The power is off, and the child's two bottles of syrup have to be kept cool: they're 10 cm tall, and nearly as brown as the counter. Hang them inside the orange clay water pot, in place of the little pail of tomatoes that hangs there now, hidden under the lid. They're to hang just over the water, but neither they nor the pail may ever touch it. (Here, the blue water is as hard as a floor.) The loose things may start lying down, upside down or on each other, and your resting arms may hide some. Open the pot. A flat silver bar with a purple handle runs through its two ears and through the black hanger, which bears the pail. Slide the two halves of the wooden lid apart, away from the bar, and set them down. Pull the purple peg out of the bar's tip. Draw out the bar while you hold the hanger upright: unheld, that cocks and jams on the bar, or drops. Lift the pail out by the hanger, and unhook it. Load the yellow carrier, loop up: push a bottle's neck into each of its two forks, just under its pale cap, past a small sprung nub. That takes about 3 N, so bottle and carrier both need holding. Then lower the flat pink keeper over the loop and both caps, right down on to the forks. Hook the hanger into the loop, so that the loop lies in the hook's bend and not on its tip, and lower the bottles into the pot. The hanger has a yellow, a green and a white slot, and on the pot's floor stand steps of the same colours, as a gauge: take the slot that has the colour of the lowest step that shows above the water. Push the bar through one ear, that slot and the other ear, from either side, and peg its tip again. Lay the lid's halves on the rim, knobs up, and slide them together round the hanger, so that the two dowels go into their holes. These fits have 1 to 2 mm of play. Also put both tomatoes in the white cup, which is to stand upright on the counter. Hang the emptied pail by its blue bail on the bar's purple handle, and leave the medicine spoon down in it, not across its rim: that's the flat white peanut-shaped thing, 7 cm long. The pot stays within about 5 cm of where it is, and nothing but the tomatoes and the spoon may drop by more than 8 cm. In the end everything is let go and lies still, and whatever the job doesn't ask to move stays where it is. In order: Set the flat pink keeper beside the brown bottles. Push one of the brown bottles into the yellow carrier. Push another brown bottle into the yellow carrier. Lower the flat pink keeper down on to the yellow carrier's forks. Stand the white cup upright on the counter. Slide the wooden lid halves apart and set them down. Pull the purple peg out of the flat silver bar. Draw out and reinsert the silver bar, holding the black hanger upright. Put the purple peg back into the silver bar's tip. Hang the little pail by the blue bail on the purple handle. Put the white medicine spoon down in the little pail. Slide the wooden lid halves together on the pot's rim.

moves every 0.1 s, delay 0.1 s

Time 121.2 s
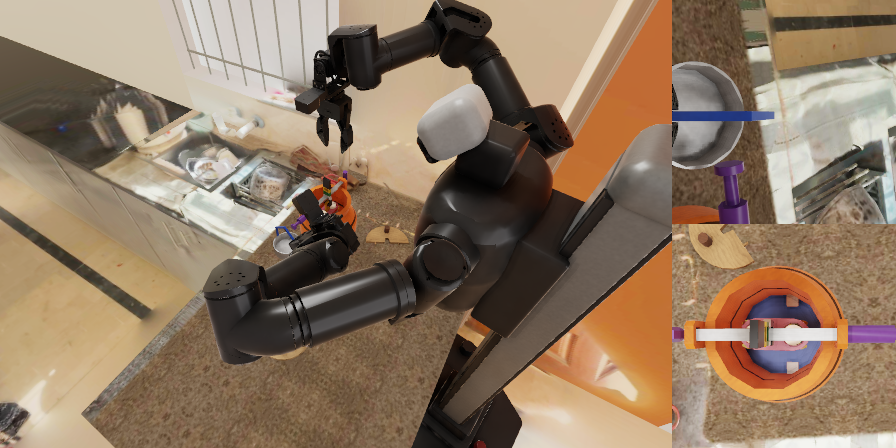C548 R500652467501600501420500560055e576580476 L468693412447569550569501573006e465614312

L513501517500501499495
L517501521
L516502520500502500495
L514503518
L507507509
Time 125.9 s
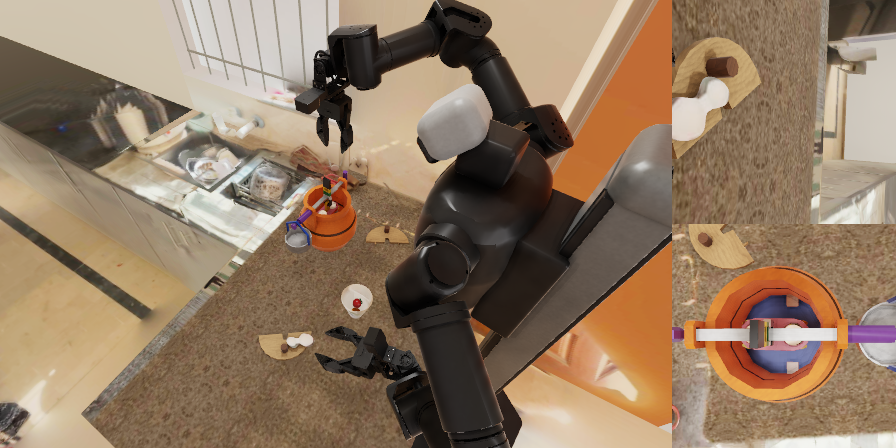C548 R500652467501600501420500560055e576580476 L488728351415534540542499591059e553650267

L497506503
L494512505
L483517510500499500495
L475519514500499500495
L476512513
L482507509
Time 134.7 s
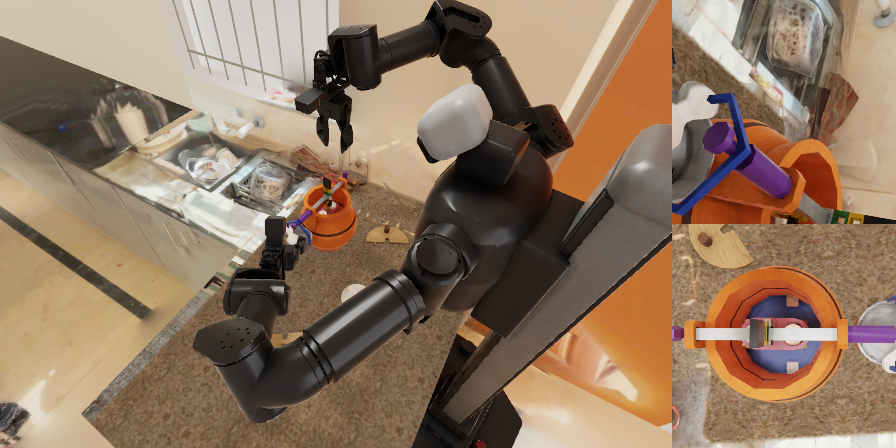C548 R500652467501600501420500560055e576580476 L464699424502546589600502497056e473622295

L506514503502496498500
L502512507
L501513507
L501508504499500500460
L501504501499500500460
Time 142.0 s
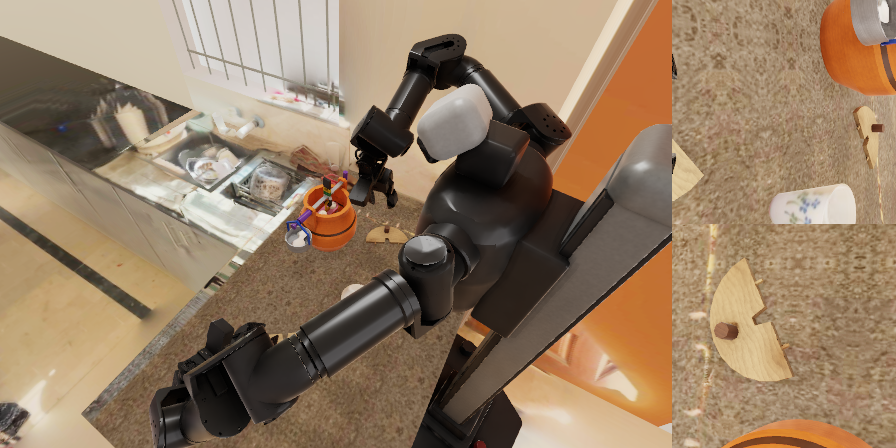C548 R538700454519596520411509545049e571596481 L456720354553551568578501438044e474633296

R519541508500481503494 L499520469
R521539507497477504500 L501515480500502499500
R521528506496479503500 L500506493
R517518508497483503500 L502505499
R509508506499491502500
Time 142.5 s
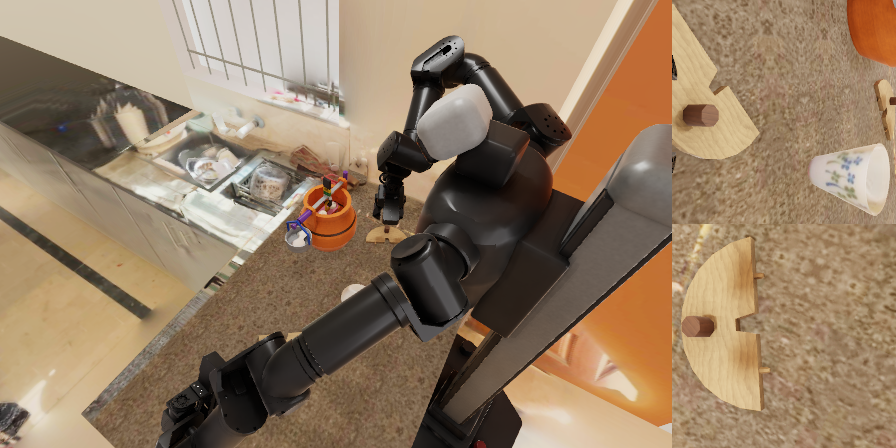C548 R545718457503598521400501509043e576597484 L455727342556550566576499435043e477648302

R506502504
hold
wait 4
R500505501 L504504505
R501510502 L509508510
R502521504500501499494 L517514518500500500491
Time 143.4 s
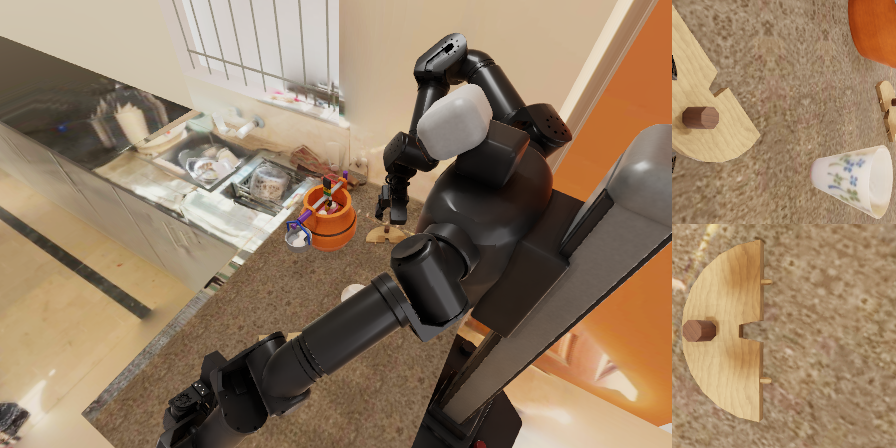C548 R546721459501598521400500504043e578596485 L456729343556550566576500435043e477648302

R502528505500501499494 L522518523500500500491
R504531505500500499492 L520514519499500499491
R505532505499500499495 L515510514499500499495
R504524504499501499495 L506504506500500500466
R503516503 L503501501500501499467
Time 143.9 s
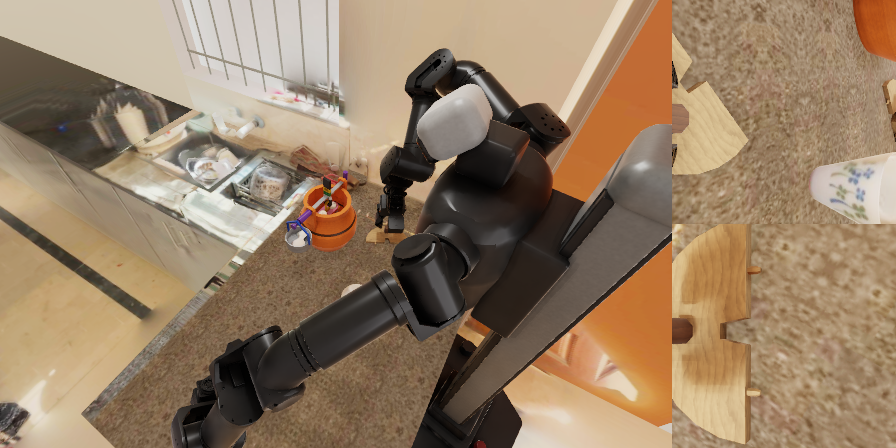C548 R547734461501598521400500505034e576604485 L464735352555550566577500436028e475646303

R501508500500500500466 L501500499500500500478
R501504500500500500467 L500501500500500500484
R501501500500500500477 L500501499500500500483
R501501500500500500483 L500501500500500500483
R501501500500500500483
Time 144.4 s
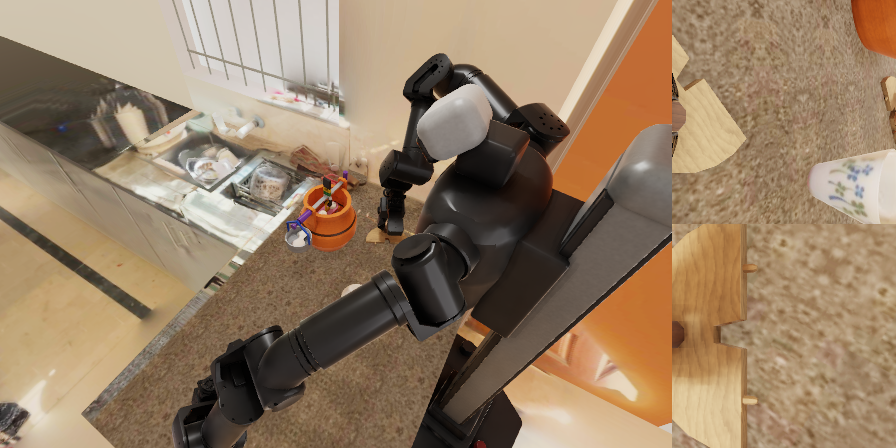C548 R547737462501598521400500506018e575606485 L464735352556550566576500435018e475646303

R501501500500500500483
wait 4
R500490500 L501495503
R500478500 L502490505
R497465495501497499490 L504475513500498500490
R494458490502494499490 L507465520500496500490
R486452485502491500490 L509453533502491500490
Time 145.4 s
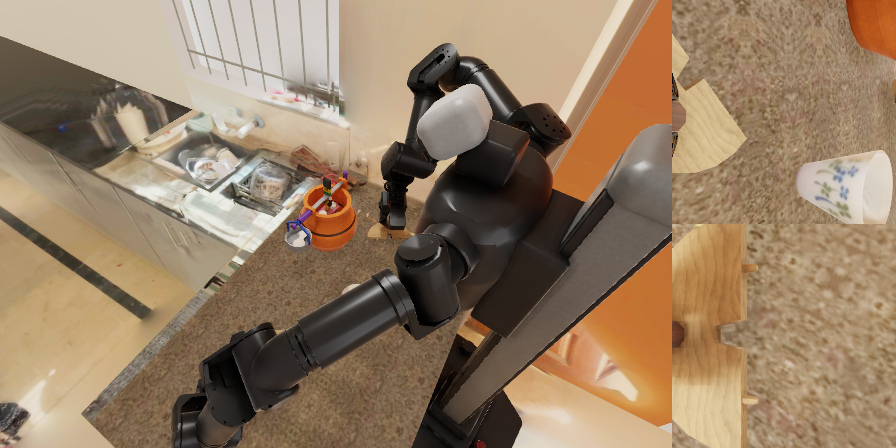C548 R547727460503598521400502503018e577599484 L467731356555551565577498436018e475638298

R480450484502490500490 L512450541503488500490
R473443484501490500490 L515445547505487501490
R470437486501491500490 L515443549505486501490e561508443
R466433491502490502490 L514440551505486501490
R464432494502489502490e524464487 L515443546504488502490
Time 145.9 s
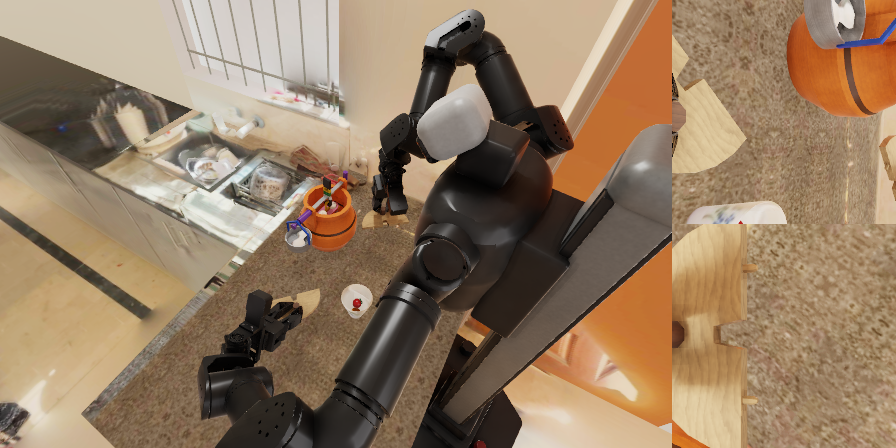C548 R538700452502597523401505486018e579578477 L473709374540552576589498455018e493627273

R460434500502489502490e523475491 L519451543503488501490
R456438503501490502490 L521455542502488500490
R450445510500490502490 L524461543501490500490
R445451516500490502490 L526466545502490501490
R443462524499491502490 L529473547502491501490
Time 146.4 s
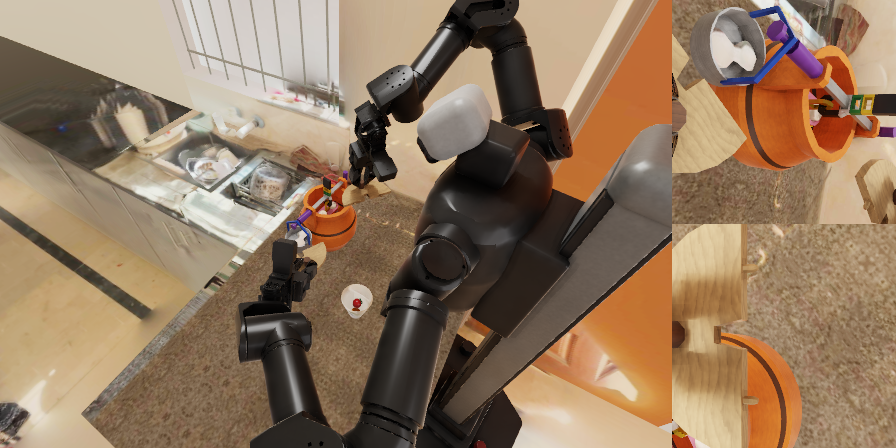C548 R517670453497597524407505465018e586568473 L481688397519551584598499478018e501627268

R442471527498490501490e480520507 L532479548501491500490
R445483531497490500490e473529509 L535487549500492500490
R446491530496490500490 L538493549500493500490
R453502527497489499490 L540500550500493499490
R458508524497489500490 L542505550499493499490
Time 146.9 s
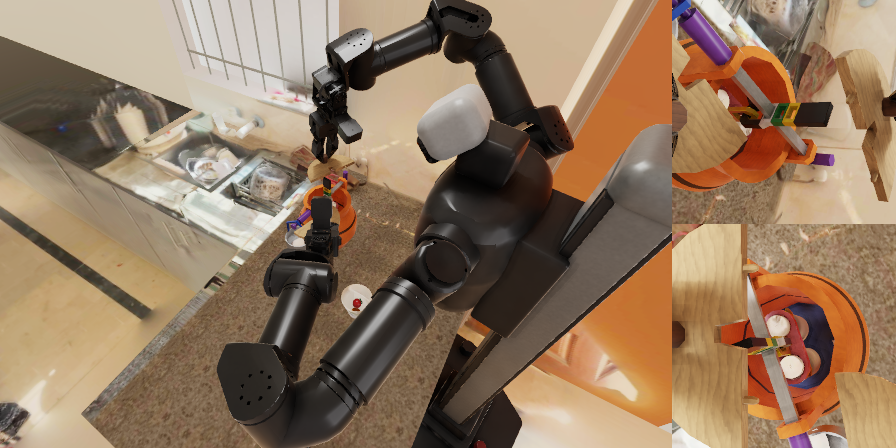C548 R489659467492598519417504445018e575578474 L494680422500549587600501500018e480621287

R467518518497489500490 L542509548498493499490
R473525514498489500490e471539496 L540508549499493499490
R481535508499488500490e479538499 L530508539500496499490
R486542503499488501490 L521510529500498499490
R494543497499490502490 L504512517
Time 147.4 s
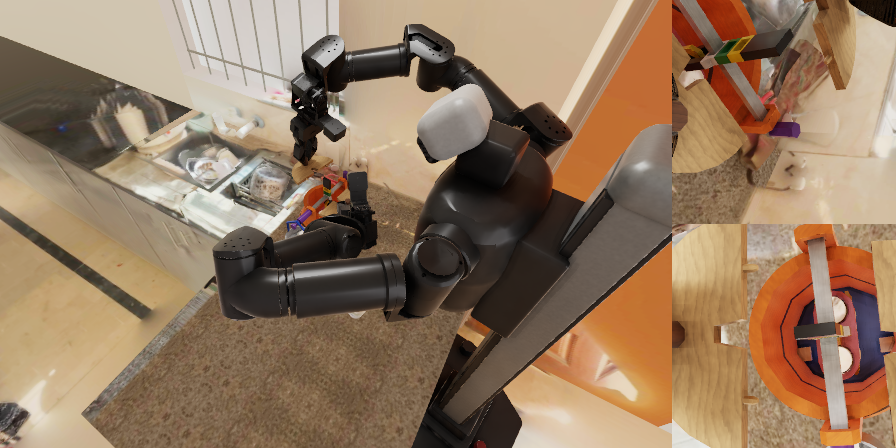C548 R475671475488598515431502427018e562594472 L509683444488550586599501514018e462617330

R500543493499491503490 L499512510
R505530493499495501490 L496507504
R508517495e506512509 L499504500
R506510495e507510509
R506511493
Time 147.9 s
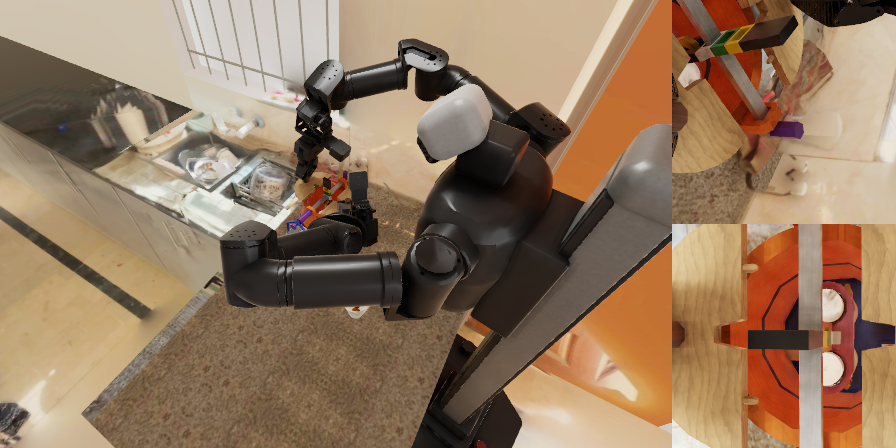C548 R475686473484598513439501421018e562601475 L509687448487550586599501515018e462619336

R504506495
R502502498
hold
hold
hold
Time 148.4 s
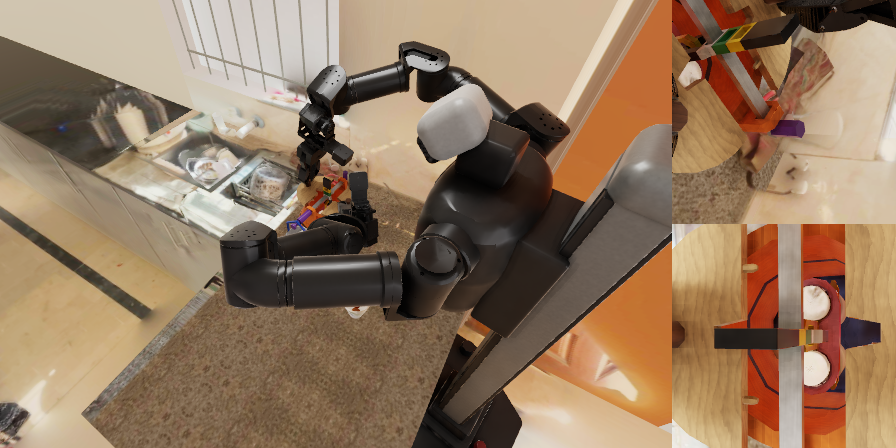C548 R477688472484598513439500421018e564603477 L509687448487550586599500515018e462620336

R501503498 L498504501
R503506496 L496508502
R507507494 L494508504
R509506493 L493505505
R510504493 L493502506
R511502493 L494501506
